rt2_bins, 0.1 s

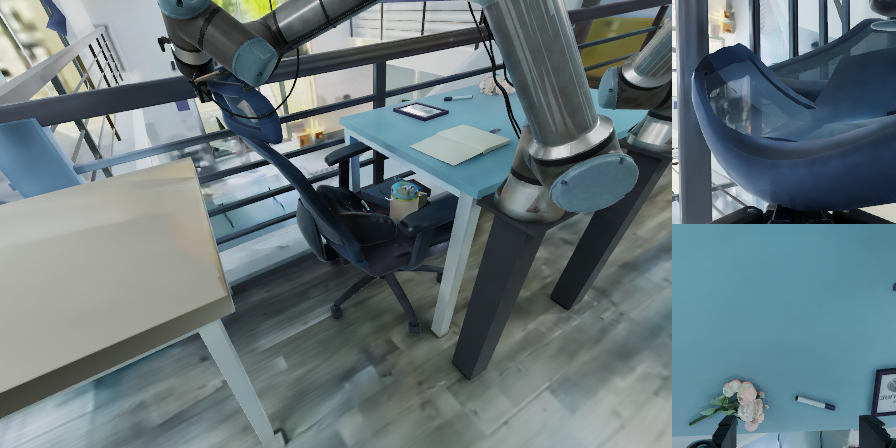R 369 -372 425, 46 1 -89, 3 100 2, 87. L 524 921 292, 79 0 -62, -62 0 -79, 0. Camera -342 996 459, 72 -35 -60, -48 -88 -7

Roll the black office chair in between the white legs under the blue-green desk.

0 128 128 128 128 128 128 0 128 123 128 128 128 128 255
